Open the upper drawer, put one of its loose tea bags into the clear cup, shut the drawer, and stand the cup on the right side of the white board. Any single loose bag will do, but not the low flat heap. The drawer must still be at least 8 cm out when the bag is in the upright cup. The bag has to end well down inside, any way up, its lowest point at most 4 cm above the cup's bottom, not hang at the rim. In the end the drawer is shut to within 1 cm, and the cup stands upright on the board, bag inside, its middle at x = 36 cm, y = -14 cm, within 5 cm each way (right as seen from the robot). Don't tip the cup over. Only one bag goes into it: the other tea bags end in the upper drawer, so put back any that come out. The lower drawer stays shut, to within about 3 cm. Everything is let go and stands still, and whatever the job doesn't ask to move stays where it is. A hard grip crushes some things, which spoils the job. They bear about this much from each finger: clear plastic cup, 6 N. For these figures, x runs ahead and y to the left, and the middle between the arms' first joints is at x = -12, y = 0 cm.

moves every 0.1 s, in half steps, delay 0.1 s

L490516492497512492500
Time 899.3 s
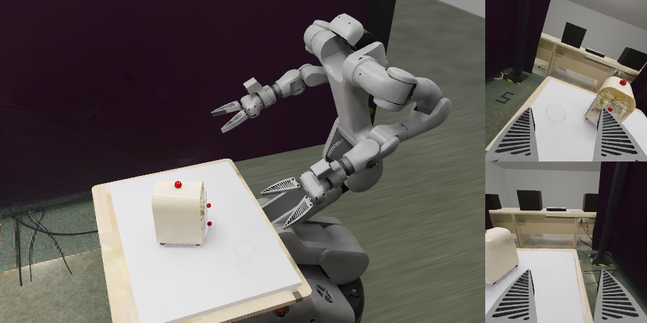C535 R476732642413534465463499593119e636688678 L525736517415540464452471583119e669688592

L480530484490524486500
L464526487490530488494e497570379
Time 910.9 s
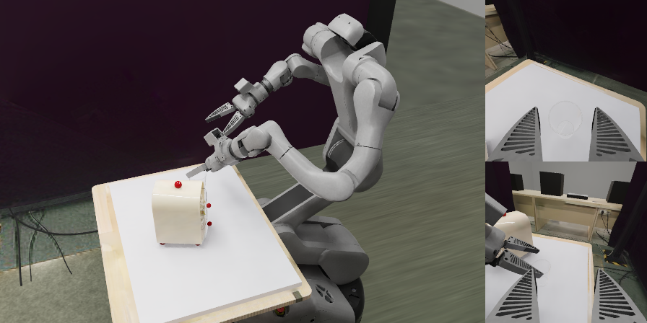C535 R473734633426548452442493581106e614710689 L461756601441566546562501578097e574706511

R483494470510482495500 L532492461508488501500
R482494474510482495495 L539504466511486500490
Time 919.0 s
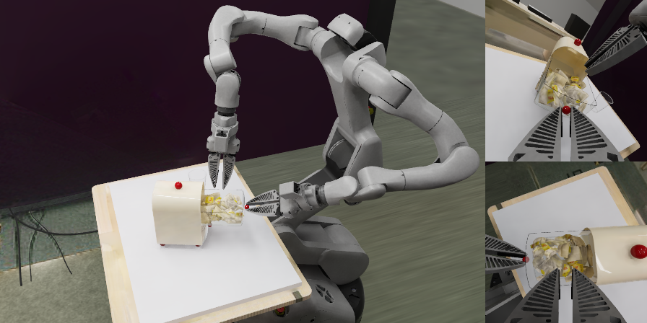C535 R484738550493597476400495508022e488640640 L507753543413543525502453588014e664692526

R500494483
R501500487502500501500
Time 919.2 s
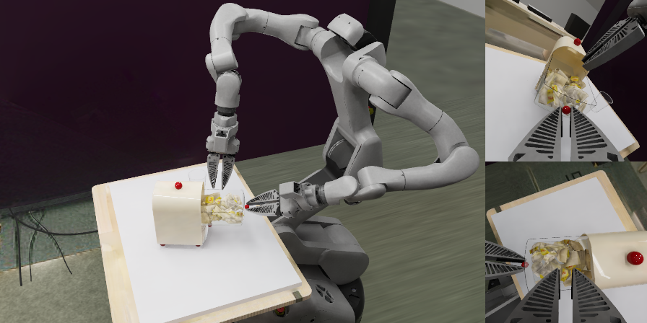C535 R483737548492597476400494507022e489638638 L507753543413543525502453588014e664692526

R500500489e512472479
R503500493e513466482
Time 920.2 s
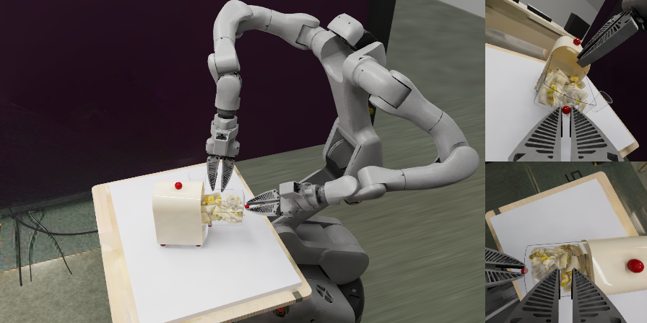C535 R483736545492597477401493508022e492634634 L507753543413543525502453588014e664692526

hold
hold
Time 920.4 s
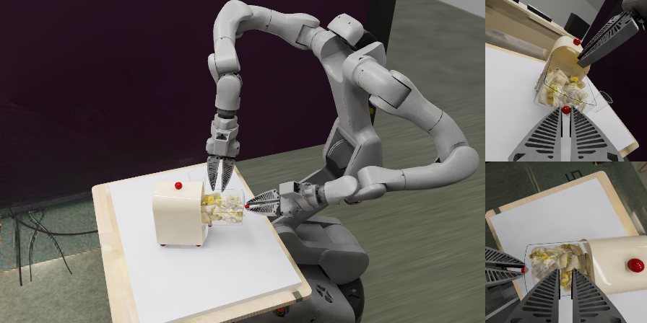C535 R483736545492597477401493507022e492634633 L507753543413543525502453588014e664692526

hold
R497528492500504500500
R495550485
R501556481498506499500
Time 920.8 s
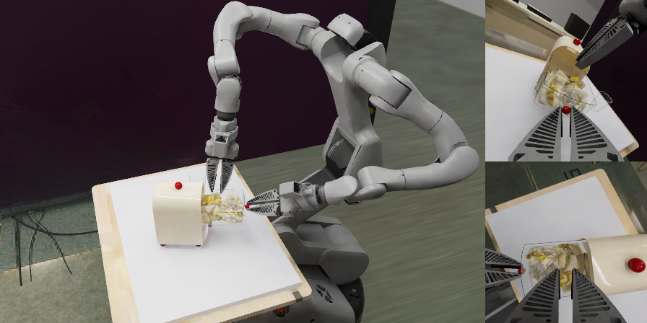C535 R482740545491597478401492508022e492635633 L507753543413543525502453588014e664692526

R503548482
R505526487
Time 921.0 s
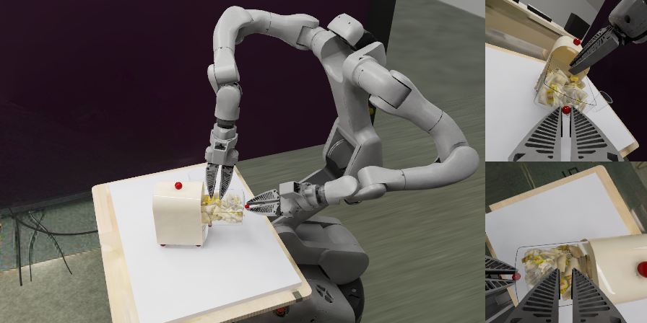C535 R482745544490597478401492510022e492639631 L507753543413543525502453588014e664692526

R502522490
R499524491e503502493
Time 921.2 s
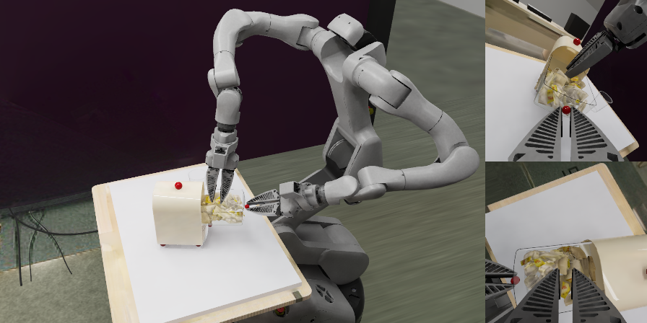C535 R482747543490597478401492510022e492640630 L507753543413543525502453588014e664692526

R501524492e503502493
R499512487
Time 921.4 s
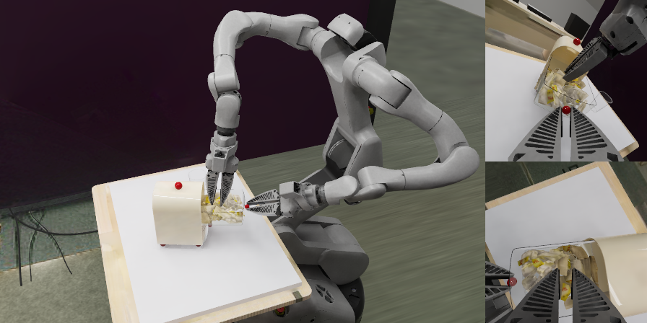C535 R482750543491597478401493511022e492641630 L507753543413543525502453588014e664692526

R497512490
R500514494
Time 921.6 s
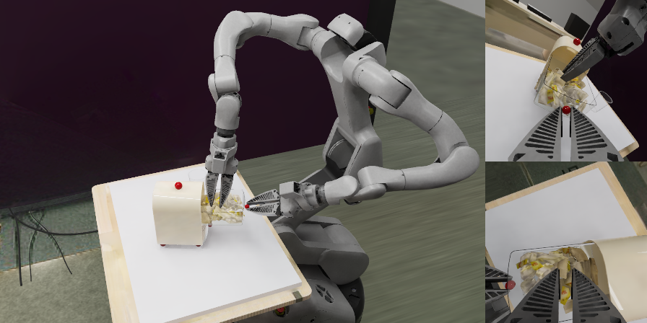C535 R482751542490597478401492510022e493641629 L507753543413543525502453588014e664692526

R500514494
R501514492
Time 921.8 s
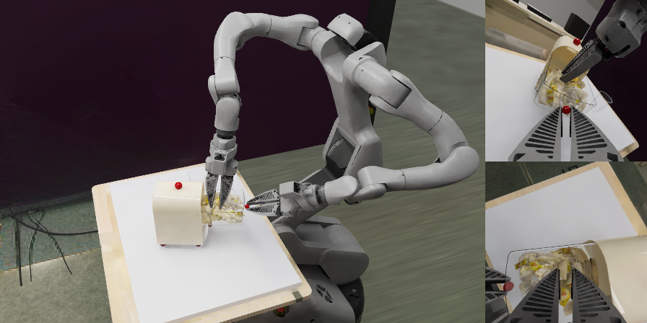C535 R481752542490597478401492510022e493642629 L507753543413543525502453588014e664692526

R501512492
R500510494
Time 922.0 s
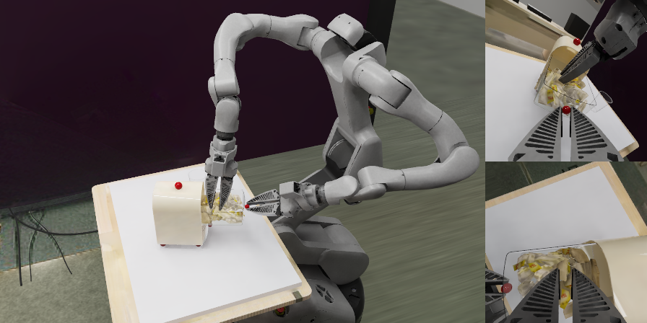C535 R481753542490597478401492510022e493643629 L507753543413543525502453588014e664692526

R502508494
R501504496
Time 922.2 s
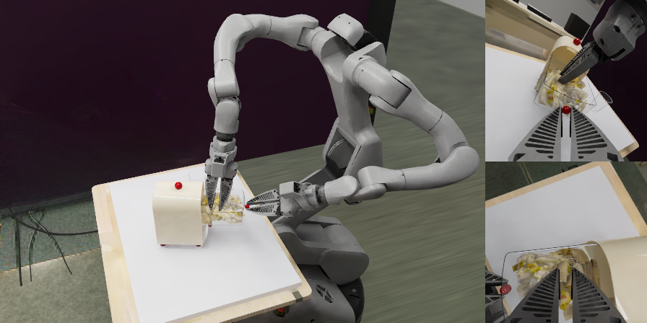C535 R481754541490597478401492510022e493643628 L507753543413543525502453588014e664692526

R501504496
R501504496
R501502496
R501502496
R501502496
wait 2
R501500498500502500495
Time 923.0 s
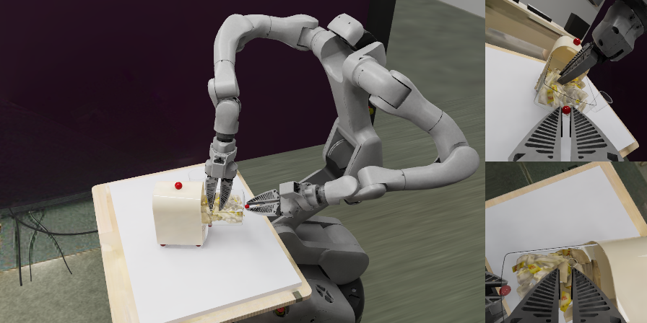C535 R481754541490597478401492511022e493643628 L507753543413543525502453588014e664692526

R501500498500502500495
R503502499499500497494
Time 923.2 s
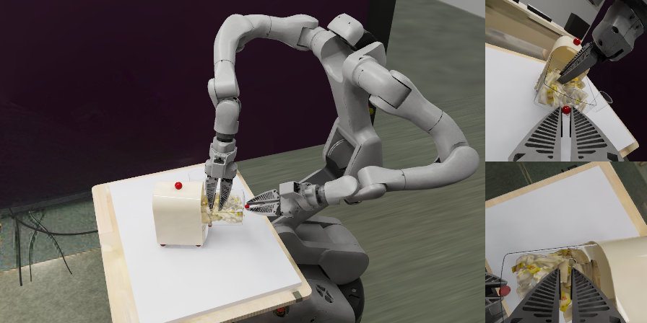C535 R481754541490597478401492511018e493643628 L507753543413543525502453588014e664692526

R503502499499500497494
R500500500500500500494
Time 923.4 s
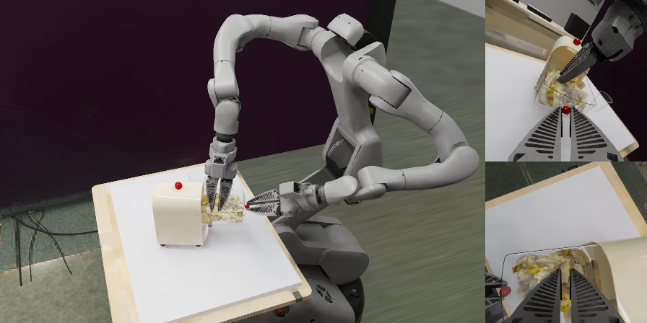C535 R481754541491597477401493511014e493643628 L507753543413543525502453588014e664692526

R500500500500500500495
R500500500500500500495
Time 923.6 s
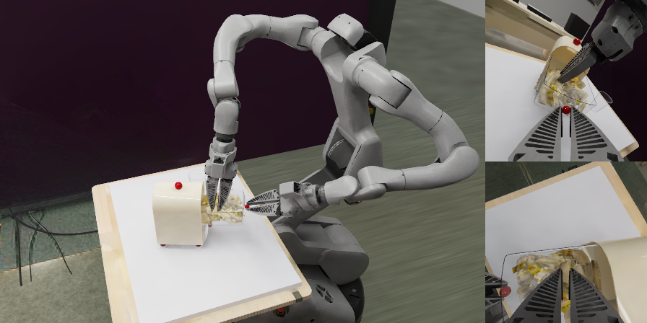C535 R481754541491597477401493511011e493644629 L507753543413543525502453588014e664692526

R500500500500500500495
R500500500500500500495
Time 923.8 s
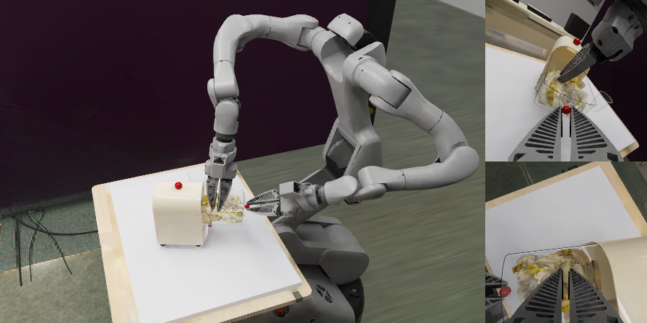C535 R481754541491597477401493511009e493644629 L507753543413543525502453588014e664692526

R500498500500500500495
R500498500500500500495
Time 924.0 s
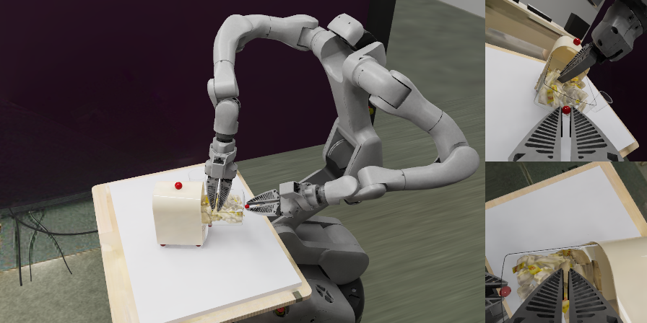C535 R481754541491597477401493511008e493644629 L507753543413543525502453588014e664692526

R500500500500500500495
R500500500500500500507
hold
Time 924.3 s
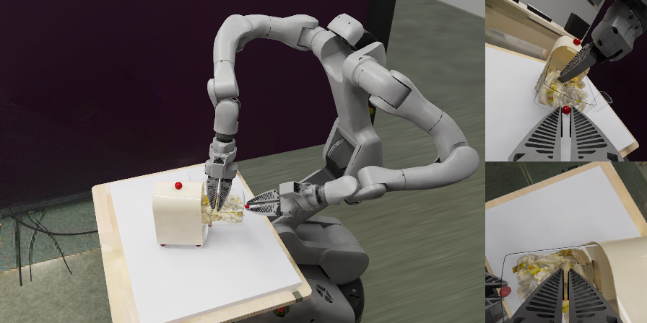C535 R481754541491597477401493511007e493644629 L507753543413543525502453588014e664692526

hold
hold
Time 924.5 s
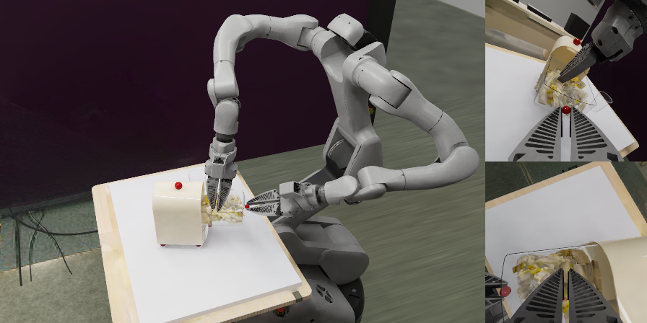C535 R481754541491597477401493511007e493644629 L507753543413543525502453588014e664692526

R501484503
R503468508
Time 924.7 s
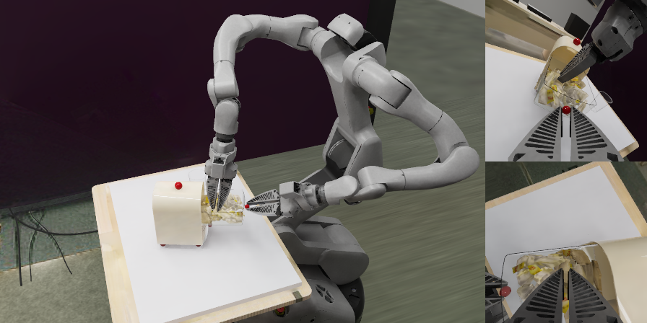C535 R482754541491597477401493511007e493643629 L507753543413543525502453588014e664692526

R506444513
R507430515
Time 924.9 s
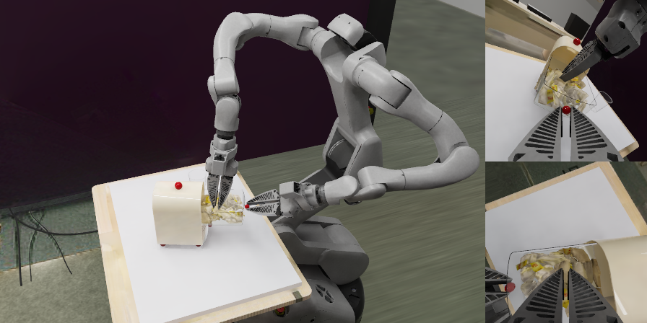C535 R483751542491597478401494511007e492641630 L507753543413543525502453588014e664692526

R506416517
R509408521
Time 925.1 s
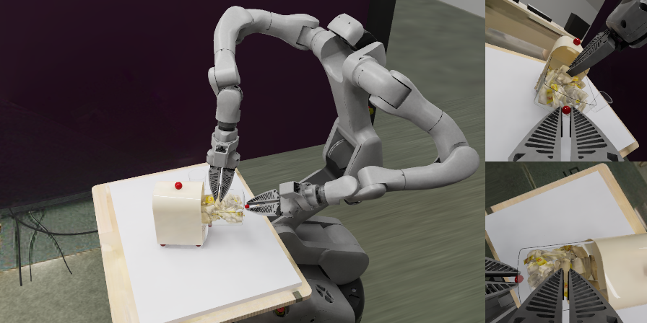C535 R484742544491597478401494511007e492635632 L507753543413543525502453588014e664692526

R502440511
R495476502
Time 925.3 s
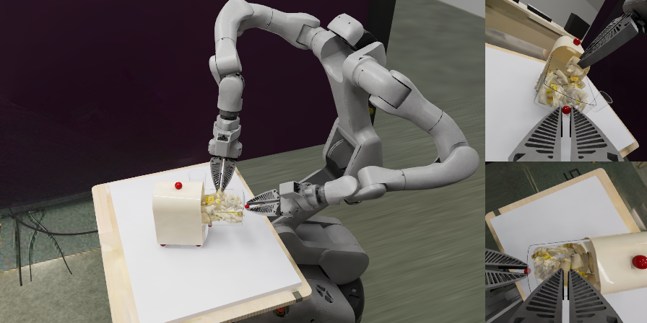C535 R485736546491597478401494511007e492631634 L507753543413543525502453588014e664692526

R499494502
R499496502
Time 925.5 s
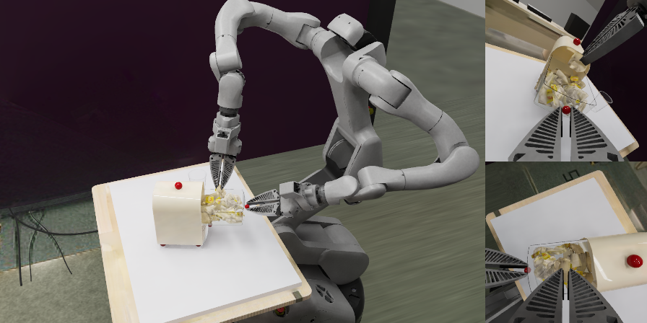C535 R485735546491597477401493511007e492630634 L507753543413543525502453588014e664692526

R500496500
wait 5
R499500530503500499500
R496500561506500500500
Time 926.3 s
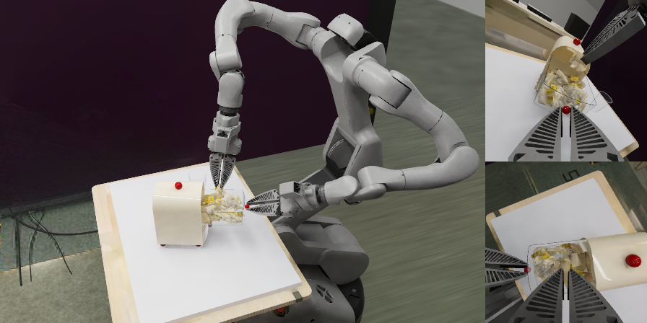C535 R485734547491597478401493511007e492630635 L507753543413543525502453588014e664692526

R490500571506500500500
R485502573506500500500
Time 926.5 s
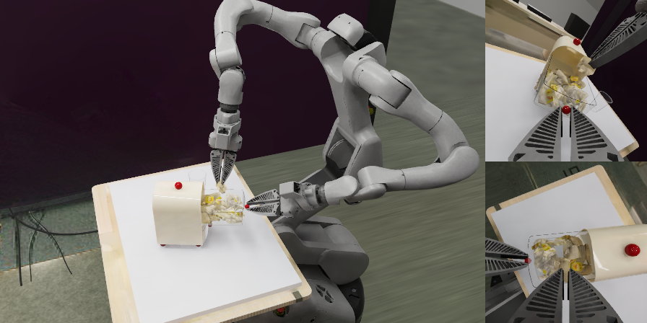C535 R485734553491597480401493510007e491628639 L507753543413543525502453588014e664692526

R479502578508500501500
R477502571508500501500e497478542
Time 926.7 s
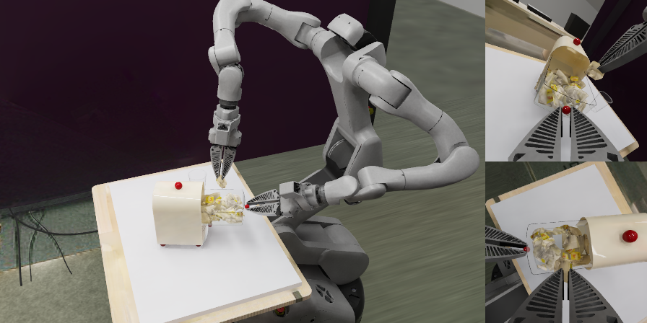C535 R484734560492598482401493510007e490627643 L507753543413543525502453588014e664692526

R469502565506500500500e498480540
R460496560506500500500
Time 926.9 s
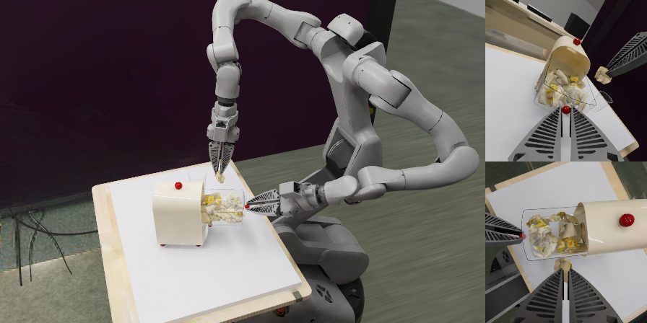C535 R482734567492598485401493509007e489625647 L507753543413543525502453588014e664692526

R460500560506502500500
R458502561506502500500
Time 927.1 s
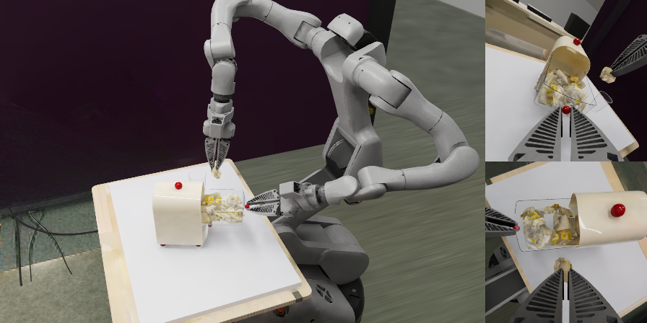C535 R479734573492599487401493509007e489625651 L507753543413543525502453588014e664692526

R454504564507500498500
R458506561507500498500e502482529
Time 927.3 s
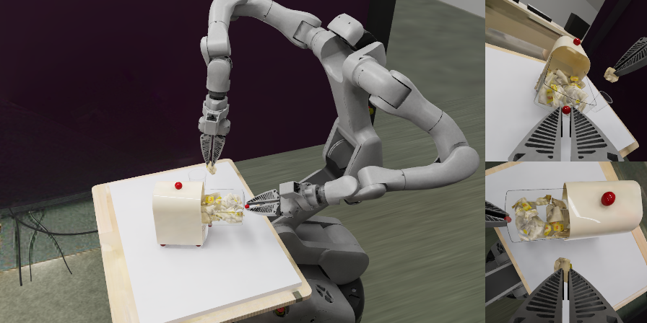C535 R474734579492599489401493509007e488625654 L507753543413543525502453588014e664692526

R463514559507500498500e505478526
R456510549506498502500
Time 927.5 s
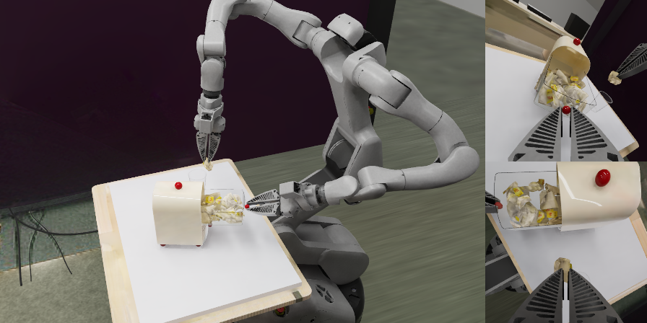C535 R470735586493599492401494509007e488624657 L507753543413543525502453588014e664692526

R464514544
R473532548
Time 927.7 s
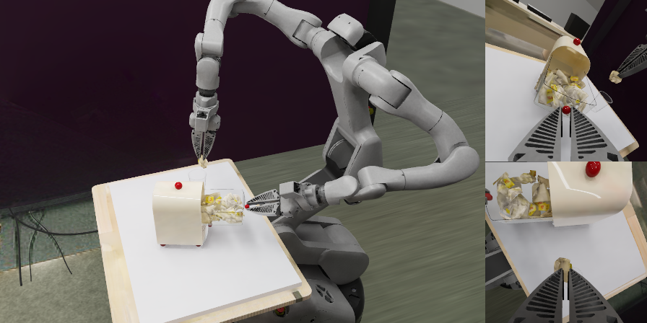C535 R466735590492599493401493508007e488623660 L507753543413543525502453588014e664692526

R479548550e500500528
R482550542e502496524
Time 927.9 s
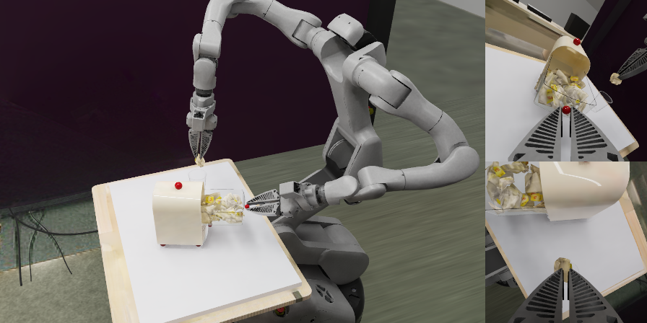C535 R463739595492600495401493508007e488624663 L507753543413543525502453588014e664692526

R484518513
R491520512
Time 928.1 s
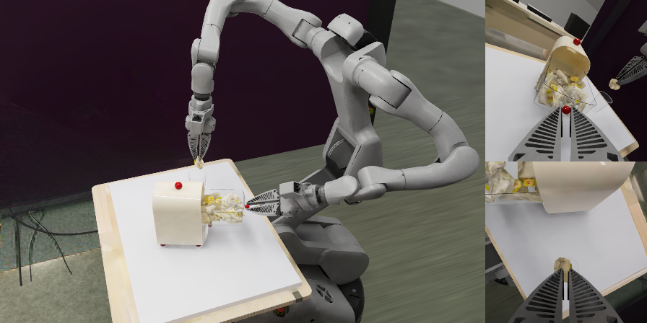C535 R462743598493600494401493508007e488624665 L507753543413543525502453588014e664692526

R490528515
R491532518
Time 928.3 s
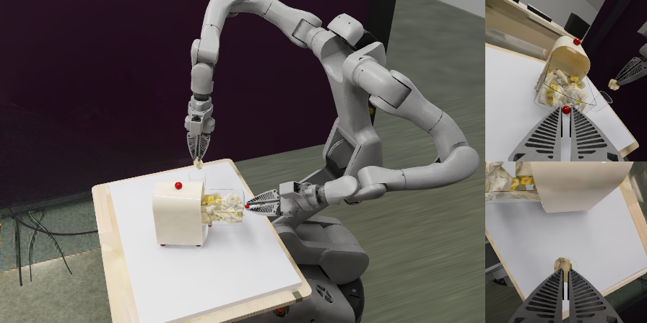C535 R461744599492600494401493508007e488625666 L507753543413543525502453588014e664692526

R494528515e499502502
R497524514e500498500
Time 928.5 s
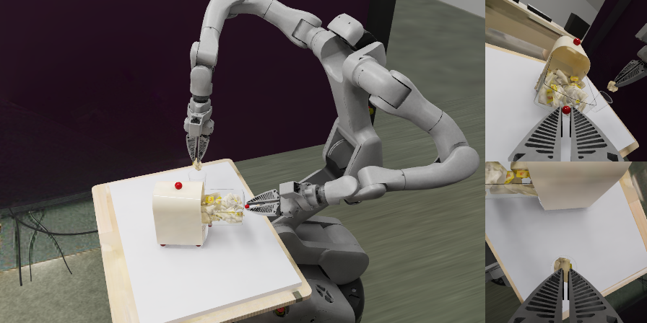C535 R460747601492600494401493508007e488625667 L507753543413543525502453588014e664692526

R496514505
R498514506
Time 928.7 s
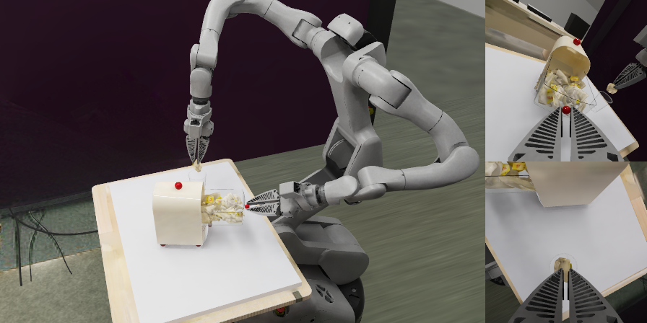C535 R460749602492600494401493508007e488625667 L507753543413543525502453588014e664692526

R497514507
R496516509
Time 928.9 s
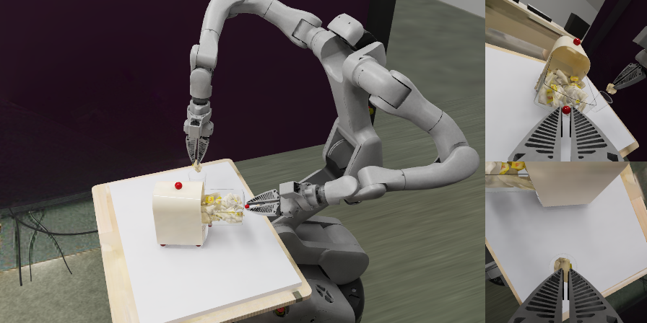C535 R459750602492600494401493508007e488625668 L507753543413543525502453588014e664692526

R496516509
R499516508
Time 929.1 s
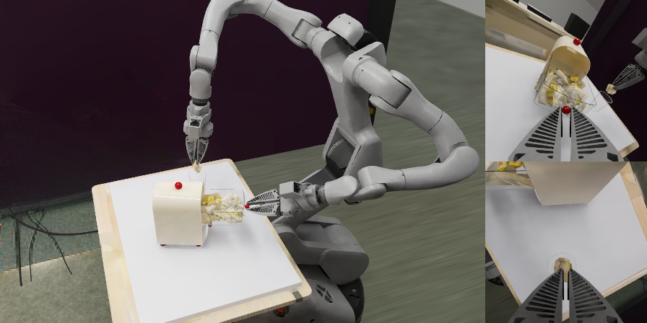C535 R459751603492600494401493508007e488626668 L507753543413543525502453588014e664692526

R500512506
R499510504
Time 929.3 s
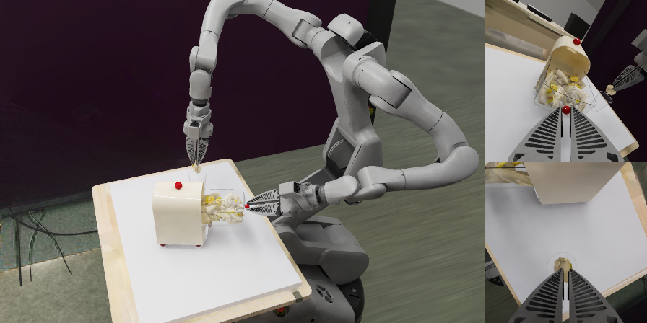C535 R459751603492600494401493508007e488626668 L507753543413543525502453588014e664692526

R499508504
R499506504
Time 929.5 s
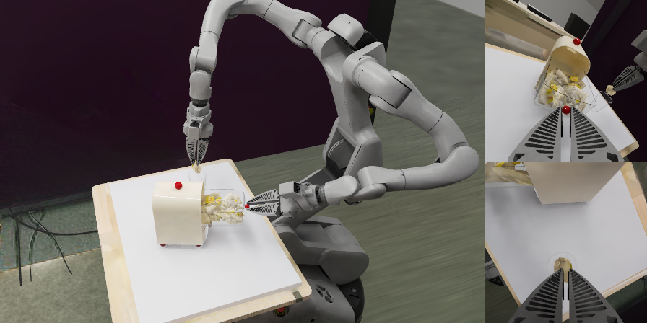C535 R459752604492600494401493508007e488626669 L507753543413543525502453588014e664692526

R499506504
R499506504
R501504503
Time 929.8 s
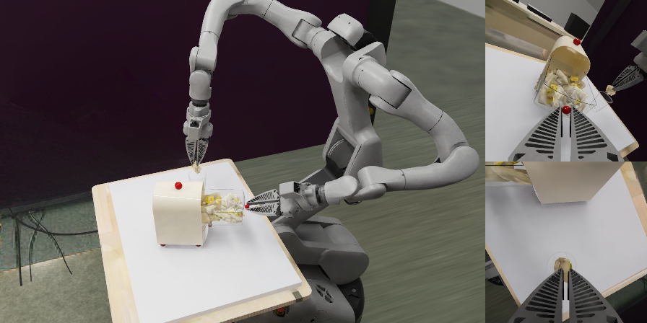C535 R459752604492600494401493508007e488627669 L507753543413543525502453588014e664692526

hold
hold
